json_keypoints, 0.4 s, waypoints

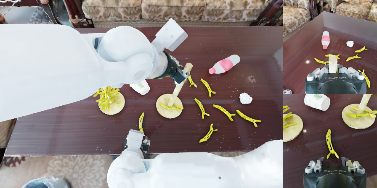R 431 0 34, 48 -13 -87, -26 -97 0, 50. L 587 -157 298, 36 -62 -70, -87 -49 0, 21. Camera 302 0 707, 45 -1 -89, -1 -100 1
{"right": {"points": [372.5, 15.0, 137.8, 439.6, 33.4, 34.1, 421.6, -33.8, 33.8]}, "left": {"points": [544.2, -82.7, 382.1, 568.8, -167.2, 297.9, 604.8, -146.7, 298.1]}}

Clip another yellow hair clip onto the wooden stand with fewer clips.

{"right": {"points": [381.6, 12.3, 116.4, 448.2, 28.7, 12.5, 431.2, -35.2, 12.6]}, "left": {"points": [544.2, -82.7, 382.1, 574.2, -164.1, 298.0, 599.4, -149.7, 298.1]}}
